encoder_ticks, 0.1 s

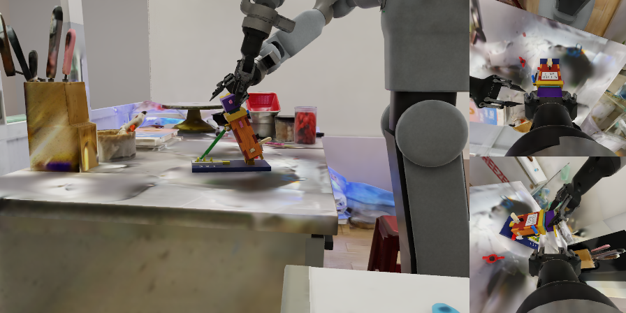R joints -154 -31 84 98 9 23 -2, 515 -107 159, 38 80 -46, 59 17 79, 45. L joints 137 78 -91 -101 -5 15 67, 450 -18 174, 27 7 -96, -27 96 -1, 79. Camera 256 1110 236, 17 -97 -18, -99 -17 0
296,1697,3000,3165,2153,2305,2022,45,3612,2934,1008,897,1992,2216,2811,79

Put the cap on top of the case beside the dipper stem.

296,1697,3000,3165,2153,2305,2022,46,3622,2932,1003,896,1999,2218,2815,38
